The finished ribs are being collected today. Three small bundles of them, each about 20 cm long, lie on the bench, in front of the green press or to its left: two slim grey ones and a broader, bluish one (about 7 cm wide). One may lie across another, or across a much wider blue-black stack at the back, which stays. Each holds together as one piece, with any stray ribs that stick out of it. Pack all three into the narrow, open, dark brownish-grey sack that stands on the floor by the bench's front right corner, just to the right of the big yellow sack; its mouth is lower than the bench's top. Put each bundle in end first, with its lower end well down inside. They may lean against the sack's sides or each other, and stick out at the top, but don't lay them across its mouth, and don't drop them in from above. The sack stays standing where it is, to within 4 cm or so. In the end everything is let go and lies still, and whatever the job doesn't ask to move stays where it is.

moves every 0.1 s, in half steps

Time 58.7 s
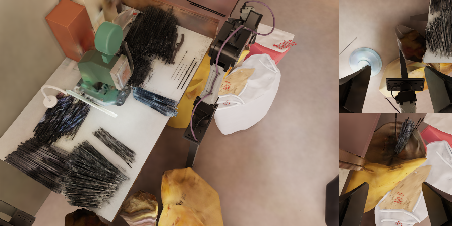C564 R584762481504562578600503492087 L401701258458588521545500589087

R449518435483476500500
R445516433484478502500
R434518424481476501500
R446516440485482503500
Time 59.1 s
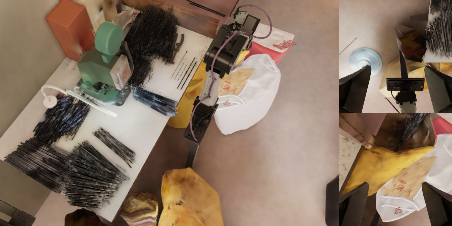C564 R577762471498566575600501501087 L401701258458588521545500589087

R441516444484480502500
R434520441482480503500
R422520431481476504500
R431518444483480504500
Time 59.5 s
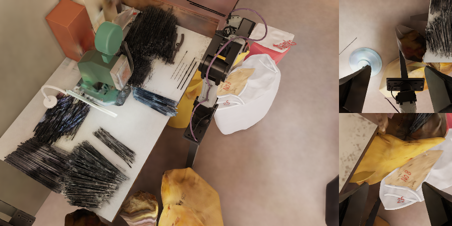C564 R569761463493570571600500510087 L401701258458588521545500589087

R432518442482480503500
R427520439482480503500
R418522428480478502500
R434520441482482503500
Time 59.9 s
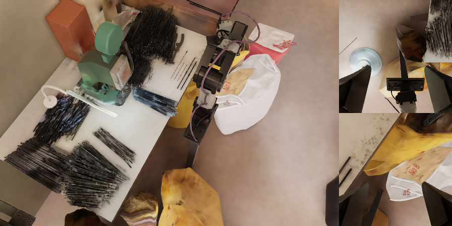C564 R559760455487573567598500520087 L401701258458588521545500589087

R437518442481482501500
R435522436480482499500
R425524425477480499500
R444522439479486498500
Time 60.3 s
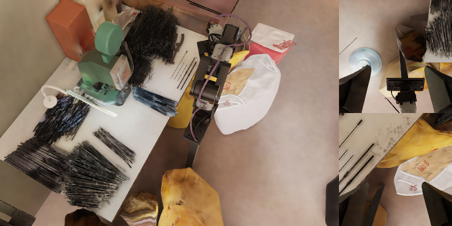C564 R549760448480575563595500530087 L401701258458588521545500589087

R449522438479488498500
R445526433478488496500
R435526426477486495500
R430522425478484493500
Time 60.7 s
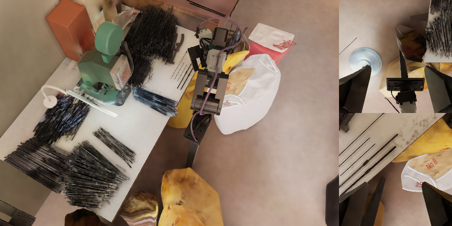C564 R539760441476578558591498540087 L401701258458588521545500589087

R432524425478488493500
R441526427479490495500
R441526431481492494500
R441524434483490493500
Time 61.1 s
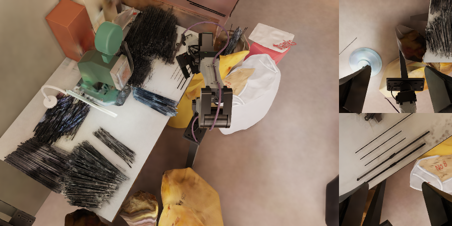C564 R526760432470579553585497552087 L401701258458588521545500589087

R442524438484490494500
R441522441487490495500
R444522444487490495500
R439522445489486495500
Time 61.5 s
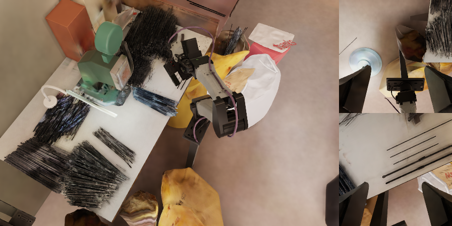C564 R513760424463580547576497565087 L401701258458588521545500589087

R463520462491496494500
R465522461491494494500
R459520460494492495500
R442520453495482496500
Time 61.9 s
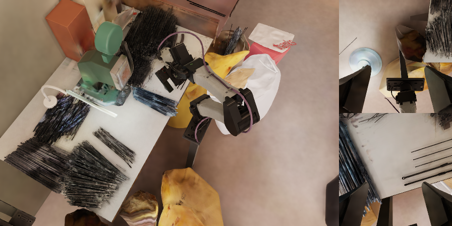C564 R504762416457581540567499574087 L401701258458588521545500589087

R460516467496490498500
R463516472498490497500
R462518473498490497500
R454520466498484494500
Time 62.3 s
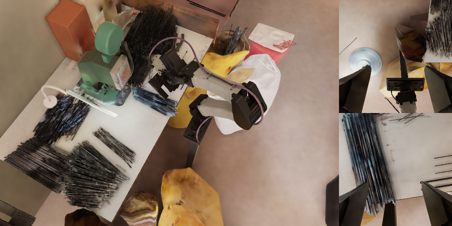C564 R497762409452581533556500583087 L401701258458588521545500589087

R460518472499488496500
R473520480498492494500
R482518486498494494500
R488520486499496491500
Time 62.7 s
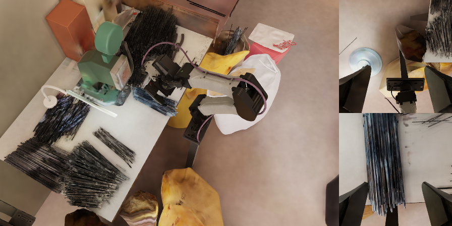C564 R493764404451583526548501588087 L401701258458588521545500589087

R491518487499496491500
R492518489500496493500
R494516492500498493500
R494516492500498493500
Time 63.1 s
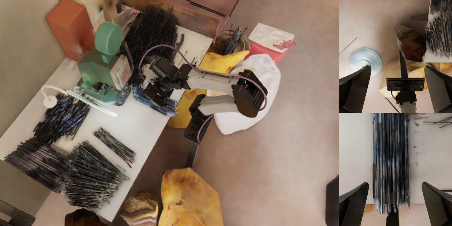C564 R491765401450584523543501590087 L401701258458588521545500589087

R493518490499498491500
R495518493500500493500
R496514501501502494500
R497510507502504496500
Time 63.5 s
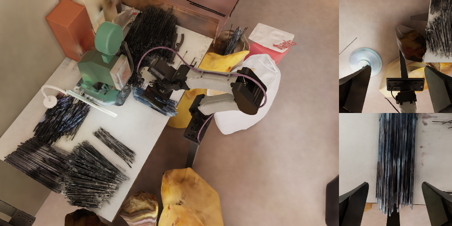C564 R490766399451585520540501592087 L401701258458588521545500589087

R500510507502506496500
R500510507501506494500
R500512507501506494500
R500512507501506494500
R500510507502506496500
R500510507502506496500
R500510507502506496500
R500510507502506496500
R500510507502506496500
R500510507502506496500
R499510506502504496500
